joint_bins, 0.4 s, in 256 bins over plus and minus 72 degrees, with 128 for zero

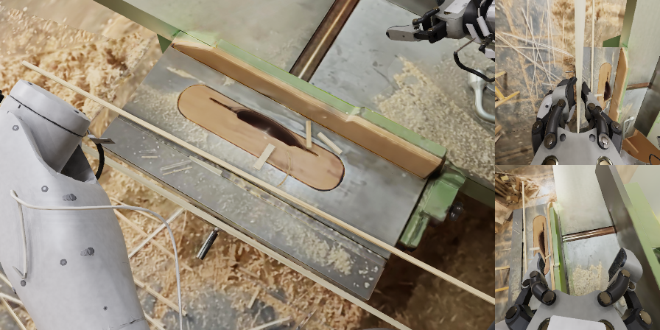R joints -30 -38 77 -100 -27 6 79, 563 -340 270, 80 24 -55, 26 -96 -3, 121. L joints -48 -79 62 -40 -78 32 -62, 654 235 295, 46 -3 -89, 41 -88 24, 8. Camera 276 172 947, 29 -19 -94, -56 -83 0

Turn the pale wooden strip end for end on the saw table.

128 128 128 128 128 128 128 255 127 126 125 116 122 139 132 0
